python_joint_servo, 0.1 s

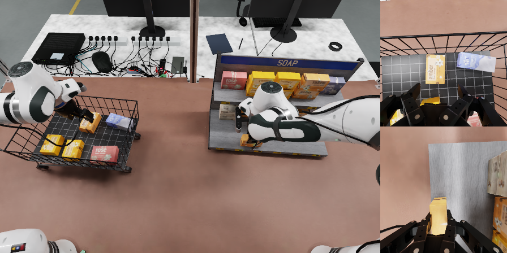R joints 17 18 10 -121 -5 138 -56, 511 -265 104, 0 0 -100, 100 -6 0, 34. L joints 12 -9 -16 -138 -8 140 10, 517 487 228, 17 -6 -98, -17 -98 4, 89. Camera -6 10 1011, 54 1 -84, 2 -100 0
right.servo_j([0.304, 0.317, 0.167, -2.108, -0.086, 2.416, -0.981])
right.gripper.move(0.034)
left.servo_j([0.201, -0.151, -0.280, -2.410, -0.131, 2.436, 0.171])
left.gripper.move(0.089)

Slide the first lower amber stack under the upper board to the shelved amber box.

right.servo_j([0.303, 0.317, 0.168, -2.108, -0.084, 2.413, -0.983])
right.gripper.move(0.000)
left.servo_j([0.216, -0.134, -0.280, -2.427, -0.081, 2.474, 0.156])
